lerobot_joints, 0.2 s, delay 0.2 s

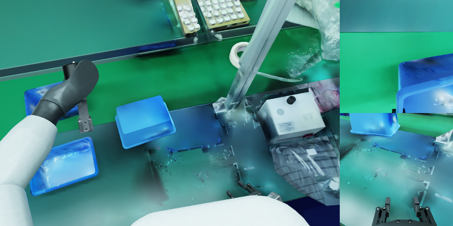R joints -71 25 2 -117 9 -22 7, 179 -207 20, 83 37 -41, 41 -91 0, 44. L joints -69 22 81 -48 74 -42 -50, 652 249 60, 47 24 -85, -11 97 21, 9. Camera 107 28 833, 43 -10 -90, -22 -97 0
{"right_j1.pos": -71.3, "right_j2.pos": 25.1, "right_j3.pos": 1.8, "right_j4.pos": -116.8, "right_j5.pos": 9.4, "right_j6.pos": -21.9, "right_j7.pos": 7.4, "right_grip.pos": 62, "left_j1.pos": -69.3, "left_j2.pos": 21.6, "left_j3.pos": 80.9, "left_j4.pos": -48.0, "left_j5.pos": 73.5, "left_j6.pos": -42.0, "left_j7.pos": -49.8, "left_grip.pos": 13}

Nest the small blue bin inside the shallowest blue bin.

{"right_j1.pos": -71.3, "right_j2.pos": 25.1, "right_j3.pos": 1.8, "right_j4.pos": -116.8, "right_j5.pos": 9.4, "right_j6.pos": -21.9, "right_j7.pos": 7.4, "right_grip.pos": 63, "left_j1.pos": -71.4, "left_j2.pos": 25.0, "left_j3.pos": 79.0, "left_j4.pos": -54.1, "left_j5.pos": 70.6, "left_j6.pos": -44.7, "left_j7.pos": -53.7, "left_grip.pos": 0}
